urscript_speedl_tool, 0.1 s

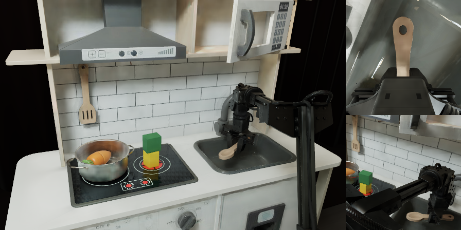R 187 383 714, 0 100 1, 77 0 -64, 16. Camera 391, 1 38 92, 100 -3 0

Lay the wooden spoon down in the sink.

speedl(in_tool([0.000, 0.003, 0.014, 0.00, 0.00, 0.00]), a=5)
rq_move(255)
